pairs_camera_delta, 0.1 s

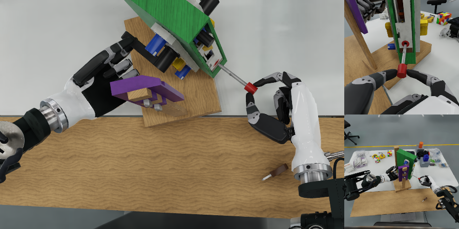R 132 -42 717, -74 -44 51, 55 -83 8, 14, tips -4 119 202, -4 154 207, -13 120 143, -34 125 144, -52 130 146. L -61 -117 673, 66 -69 -29, 24 -18 96, 17, tips 11 117 205, 12 155 209, 20 119 144, 41 125 145, 59 131 146. Camera 859, -21 -8 -97

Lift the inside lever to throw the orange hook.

R: position x=-3 y=-2 z=+1 rotation rx=+0.0 ry=-0.2 rz=-0.1 grip=-14 thumb thumb_x=+0 thumb_y=-1 thumb_z=+0 index index_x=+0 index_y=+0 index_z=+0 | L: grip=-17 thumb thumb_x=+0 thumb_y=-1 thumb_z=+0 index index_x=+0 index_y=+0 index_z=+0 middle middle_x=+0 middle_y=+0 middle_z=+0
